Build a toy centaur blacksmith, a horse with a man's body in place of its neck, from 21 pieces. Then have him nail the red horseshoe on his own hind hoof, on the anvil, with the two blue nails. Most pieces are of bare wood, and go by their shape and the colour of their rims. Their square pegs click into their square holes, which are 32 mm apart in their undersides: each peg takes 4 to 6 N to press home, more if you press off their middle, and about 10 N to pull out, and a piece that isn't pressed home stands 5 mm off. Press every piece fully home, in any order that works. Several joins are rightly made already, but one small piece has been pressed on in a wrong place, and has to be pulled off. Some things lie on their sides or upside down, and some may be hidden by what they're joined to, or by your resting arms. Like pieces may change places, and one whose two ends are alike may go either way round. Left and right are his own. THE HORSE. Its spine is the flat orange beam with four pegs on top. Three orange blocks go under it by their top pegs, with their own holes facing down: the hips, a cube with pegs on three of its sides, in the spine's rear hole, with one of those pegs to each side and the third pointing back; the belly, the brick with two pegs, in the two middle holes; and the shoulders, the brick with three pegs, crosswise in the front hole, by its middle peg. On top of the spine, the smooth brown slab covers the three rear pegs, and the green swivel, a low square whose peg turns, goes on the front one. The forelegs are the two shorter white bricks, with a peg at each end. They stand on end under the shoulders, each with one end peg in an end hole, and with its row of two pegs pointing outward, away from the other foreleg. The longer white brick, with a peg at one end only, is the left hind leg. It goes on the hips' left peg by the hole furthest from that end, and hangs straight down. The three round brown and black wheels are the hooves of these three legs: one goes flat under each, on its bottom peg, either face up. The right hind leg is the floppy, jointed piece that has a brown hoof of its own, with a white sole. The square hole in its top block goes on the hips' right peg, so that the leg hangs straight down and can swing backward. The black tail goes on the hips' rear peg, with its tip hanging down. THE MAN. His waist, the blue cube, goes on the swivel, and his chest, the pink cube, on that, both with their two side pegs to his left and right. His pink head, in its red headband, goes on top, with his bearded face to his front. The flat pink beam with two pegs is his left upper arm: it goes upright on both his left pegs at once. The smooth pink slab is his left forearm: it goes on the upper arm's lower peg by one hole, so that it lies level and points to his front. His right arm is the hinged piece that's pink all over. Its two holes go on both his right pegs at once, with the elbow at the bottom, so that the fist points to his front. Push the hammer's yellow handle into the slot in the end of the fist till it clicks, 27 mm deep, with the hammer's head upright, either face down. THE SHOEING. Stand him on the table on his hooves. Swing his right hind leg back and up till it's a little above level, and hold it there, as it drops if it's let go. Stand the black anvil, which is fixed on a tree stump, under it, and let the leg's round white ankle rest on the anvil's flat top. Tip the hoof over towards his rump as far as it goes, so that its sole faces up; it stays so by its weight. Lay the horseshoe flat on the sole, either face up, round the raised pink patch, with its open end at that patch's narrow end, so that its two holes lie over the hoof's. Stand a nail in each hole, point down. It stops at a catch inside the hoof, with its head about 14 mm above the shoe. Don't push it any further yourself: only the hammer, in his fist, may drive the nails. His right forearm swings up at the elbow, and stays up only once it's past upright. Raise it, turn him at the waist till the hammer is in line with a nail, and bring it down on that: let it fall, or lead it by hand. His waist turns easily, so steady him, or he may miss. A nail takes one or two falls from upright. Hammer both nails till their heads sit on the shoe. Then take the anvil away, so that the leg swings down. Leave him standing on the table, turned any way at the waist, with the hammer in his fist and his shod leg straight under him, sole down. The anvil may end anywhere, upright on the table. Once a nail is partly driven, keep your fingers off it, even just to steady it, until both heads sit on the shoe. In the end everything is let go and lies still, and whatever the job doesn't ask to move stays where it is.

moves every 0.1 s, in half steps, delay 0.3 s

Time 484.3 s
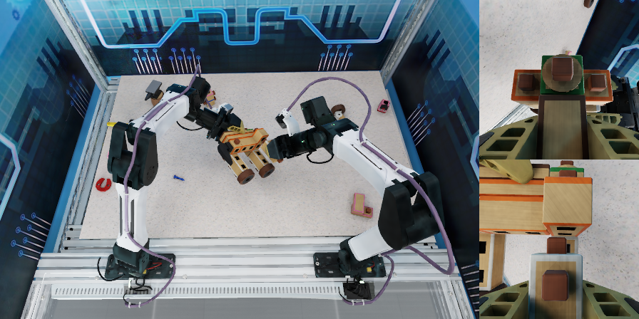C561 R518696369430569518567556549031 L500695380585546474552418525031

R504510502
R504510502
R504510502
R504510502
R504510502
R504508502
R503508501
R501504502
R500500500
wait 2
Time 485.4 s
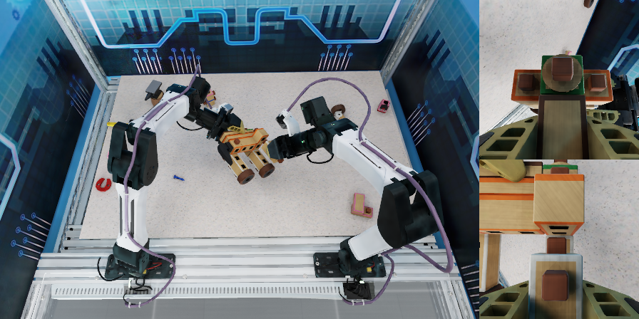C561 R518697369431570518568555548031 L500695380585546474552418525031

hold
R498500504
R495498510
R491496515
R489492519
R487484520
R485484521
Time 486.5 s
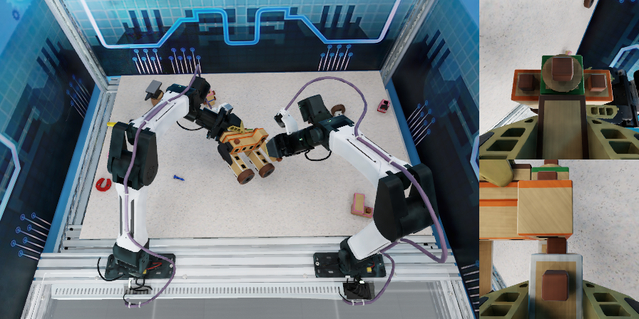C561 R518699371432571516569556546031 L499695380585546474552418525031

R491484513507502503490
R491484513507500503490
R491484513507500503490
R491484513507500503490
R491484513507500503490
R491484513507500503490
R491484513507502503490
R491484513507500503490
R491484513507500503490
R491486513507500503490
R491486513508500502490
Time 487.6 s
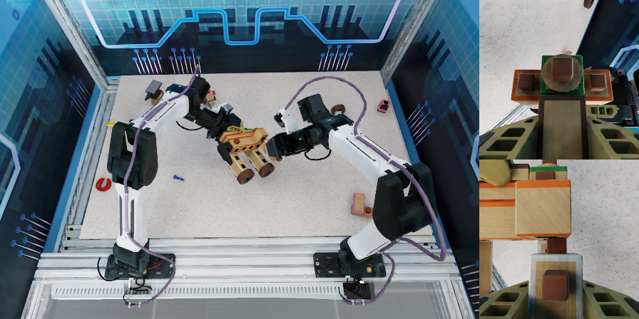C561 R518699371432572516569556545031 L499695380585546474552418525031

R491486513509500503490
R491486513509500503490
R491486513509500503490
R491486513509500503490
R491486513509500503490
R491486513509500503490
R491486513508500502490
R493486512508500502490
R493486512507500503490
R492486510508500505490
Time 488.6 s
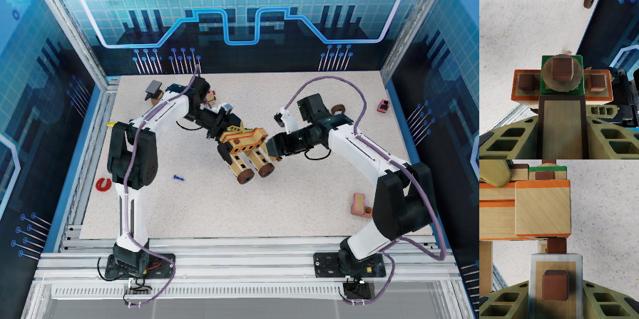C561 R518699371432572516570556545031 L499695380585546474552418525031

R493486512508500505490
R498486504508500505490
R501486497508498505490
R505488492508498505490
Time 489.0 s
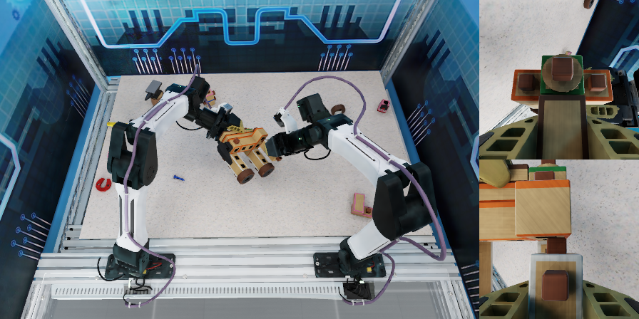C561 R517699371433572516570556545031 L499695380585546474552418525031

R509488487508498505490
R511488484508498505490
R514490477507498503490
R514494477
R512502478
R511506481
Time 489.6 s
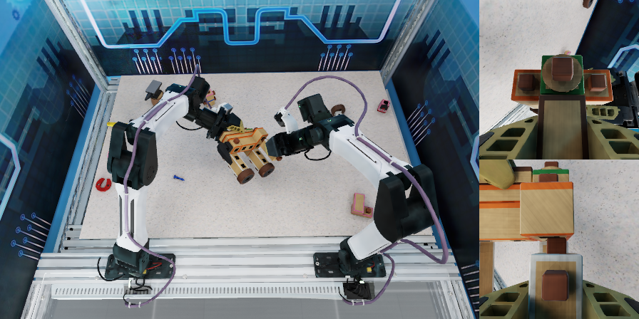C561 R518698371432571518570555546031 L499694380585545474551418525031

R510508479
R510508479
R510508479
R511508481
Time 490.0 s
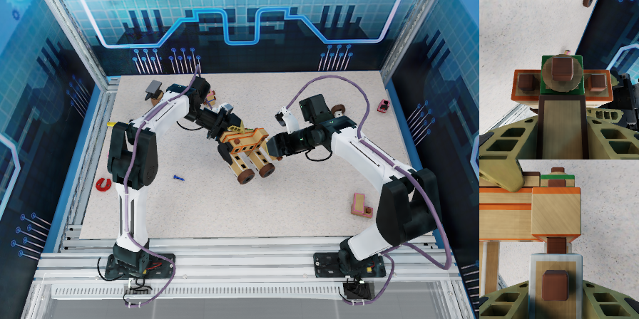C561 R518696371432570519569555547031 L500694380585545474551418525031

R511508481
R509508480
R510510482 L497502502
R510510482 L497502502
R508510483 L497502502
R508508483 L497502502
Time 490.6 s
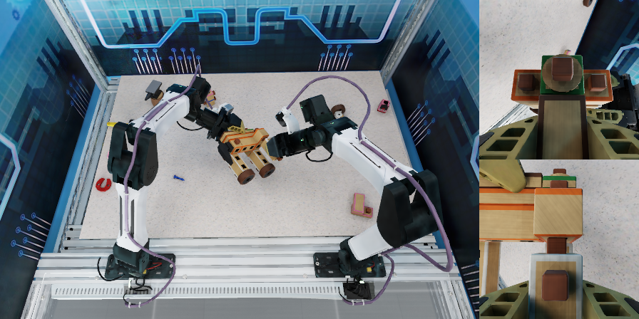C561 R518696370431570520569555547031 L500694380585545474551418525031

R508510483 L497502502
R508510483 L497502502
R508510483
R508510483 L497502502
R509508485
R506506487
R504506488
R504506488494498499490
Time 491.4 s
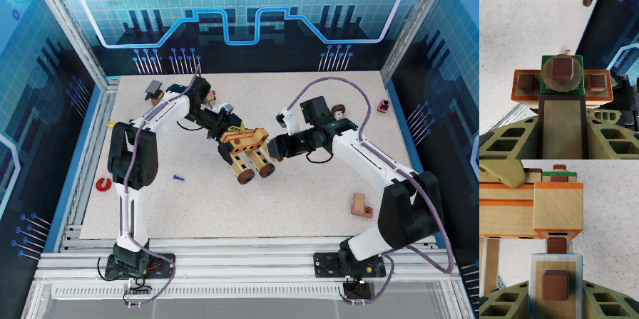C561 R518697370431570520569554548031 L500694380585545474551418525031

R504506488
R504506488494498499490
R504506488493500500490
R504506488493500500490
R504506488493500500490
R502506492493500500490
R500504496494500502490
R497504499494500502490
R495504503494500502490
R495504503494500502490
R495504503494500502490
R495504503494500502490
R495504503494500502490
R495504503494500502490
R495502503
R497498502
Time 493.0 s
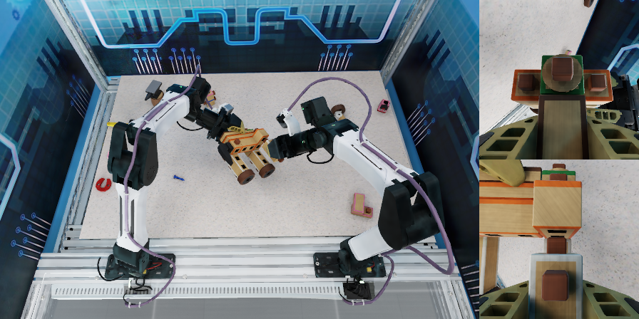C561 R519697370431570520569554548031 L500695380585546474552418525031

R498496501
hold
hold
hold
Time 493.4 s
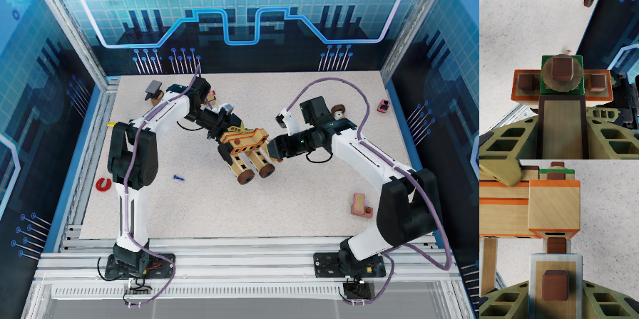C561 R518698370431570518568555548031 L500695380585546474552418525031

hold
hold
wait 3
R498500501
R494500506
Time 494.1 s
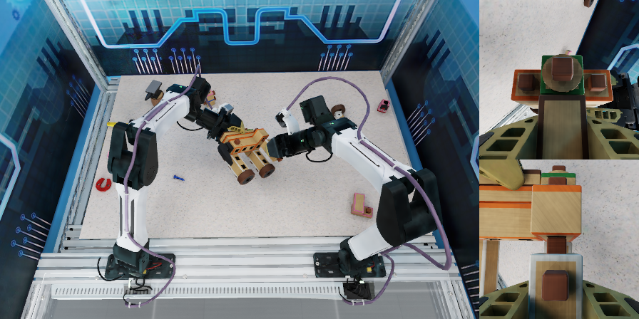C561 R518697370431570519568555548031 L500695380585546474552418525031

R490500511
R490500514
R491498513
R497498509
R498498508
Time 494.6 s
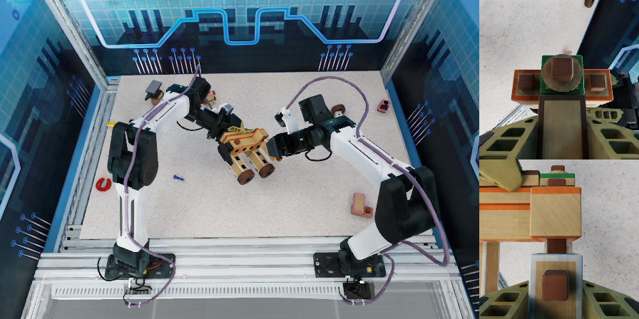C561 R517697371431570517568556546031 L500695380585546474552418525031

R498498508
R498498508
R500498507
R500498507
R500498507
R500498507
R500498507
R500498507
R500498507
R500498507
R500498507
R500498507
R499498506
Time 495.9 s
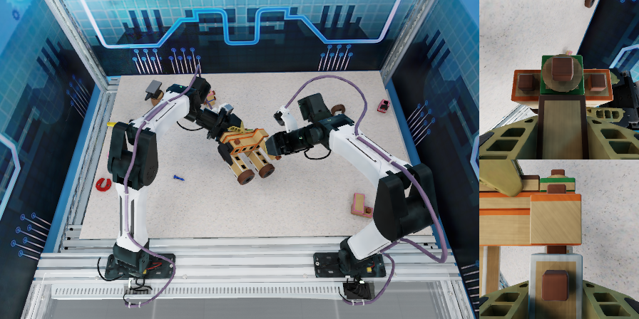C561 R517697372430570517568557546031 L500695380585546474552418525031

R499498506
R499498506
R499498506
R499498506
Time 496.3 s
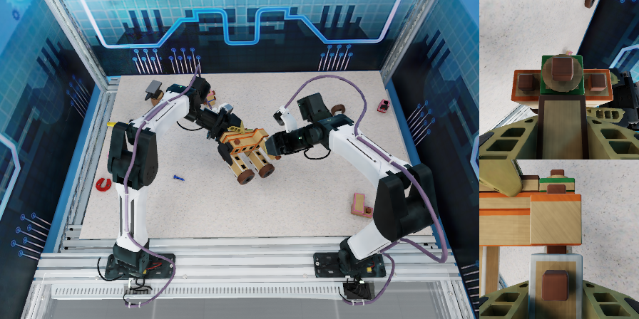C561 R517697372431570517568556546031 L500695380585546474552418525031

R499498506
R498496504
R498496504
R499498503
R499498503
R494488513508500502490 L506498491499502498490
R491480523513500506490 L510496482496504498490
R486472530519500507490 L514496474493506497490
R482464538525498510490 L519494467491508497490
R480458546528500510490 L523492462491510497490
R479454549529500512490 L525494458489510498490
R479452552532498513490 L526494452489512498490
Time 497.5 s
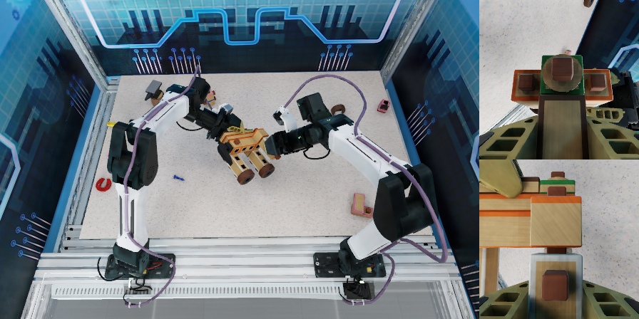C561 R516697372431570518569556547031 L500695380585545474551418525031

R479452552532498513490 L526494452489512498490
R478446555535498513490 L529492448486512497490
R476442558539498516490 L531492445485514495490
R473438562541498516490 L533490441485514495490
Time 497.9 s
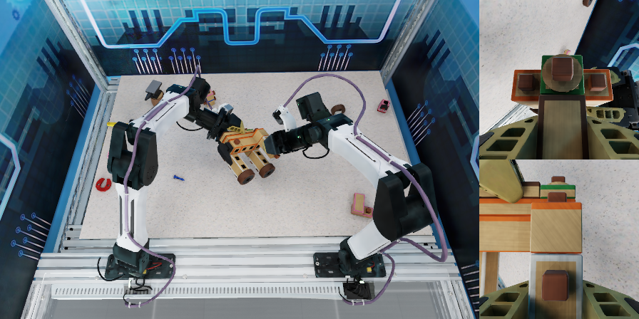C561 R516697373431570518569556547031 L500695380585545474551418525031

R471434566544498517490 L536490437482516495490
R470432569544498517490 L536490437482516495490
R472432568544498517490 L536490437482516495490
R472432568544498517490 L536490437482516495490
R472432568544498517490 L537488436482516495490
R472432568544498517490 L537490436482516495490
R472432568544498517490 L537490436482516495490
R472432568544498517490 L537490436482516495490
R472432568544498517490 L537490436482516495490
R472432568544498517490 L537490436482516495490
R472432568544498517490 L536488437482516495490
R472432568542498518490 L536490437482516495490
R476440558539498516490 L531490445485514495490
R479448549533498514490 L526492452488512496490
R483456540526498512490 L525492461489510498490
R486464533523498509490 L520494468492508498490
R489472524517498508490 L515496476494506499490
R493480514510498505490 L511498484497504499490
R495488508507498503490 L506498491
R497492502504498502490 L504500495500502500490
R499496498501498502490 L502500499
hold
R501500494498498501490 L499500503503500501490
R502504489494498499490 L497500507
R505508485493498497490 L495502510504498502490
R505512482491498497490 L494502513506496501490
R505512482491498497490 L496502512
R505512482491498497490 L498502511
R505512482491498497490 L498502511
R505512482491498497490 L498502511
R505512482491498497490 L498502511
R505510482492498498490 L498502511506498501490
R506510484492500498490 L498500511506498501490
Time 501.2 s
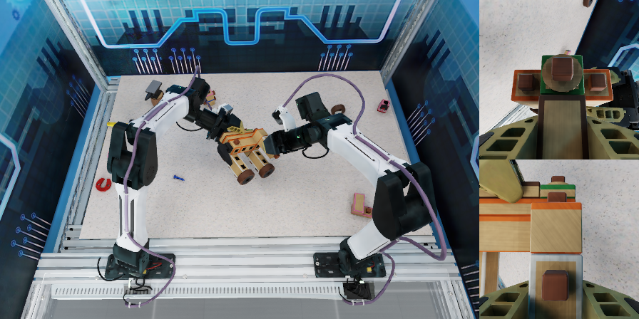C561 R516697373431570518569556547031 L499695380585545474551418525031

R506510484492500498490 L498500511
R506510484492500498490 L498500511506498501490
R506510484492498498490 L498500511506498501490
R506510484492498498490 L498500511506498501490
R506510484492498498490 L498500511506498501490
R505510485492498498490 L498500511
R505510485493498497490 L497500509
R505508485493498497490 L497500509
R505508485493500497490 L497500509
R505508485493500497490 L497500509
R505508485493500497490 L497500509
R505510485493500497490 L497500509
R505510485493498497490 L497500509
R505508485493498497490 L497500509
R505508485493500497490 L498500508
R505510485493500497490 L498500508
R505510485493500497490 L498500508
R505508485493498497490 L498500508
R505508485494498499490 L498500508
R505508485493498497490 L498500508
R505510485492498498490 L497500507
R504510483492498498490 L497500507
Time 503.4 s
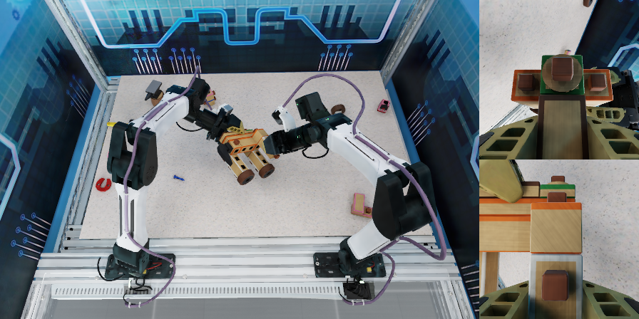C561 R516697373431570518569555547031 L499695380586545474551418525031

R504510483493498500490 L497502507
R504510483493498500490 L496502505
R496494498502496503540 L506500491497502502490
R487480513513496509540 L514498477490506499490
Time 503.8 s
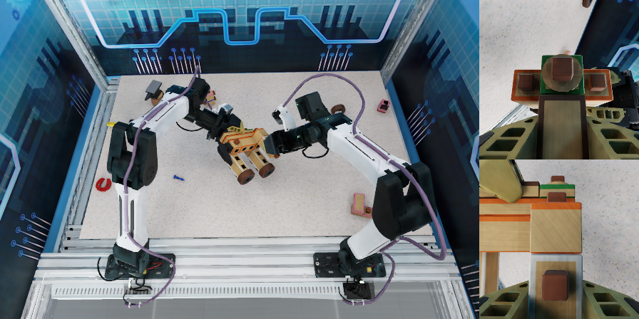C561 R516697373431571518569555547031 L500695380586545474551417525031

R487480513513496509540 L513496475490506499490
R487480513513496509524 L513496475490506499490
R507462507513496509516 L512494478492506498490
R527444502512496507505 L512496478492506498490
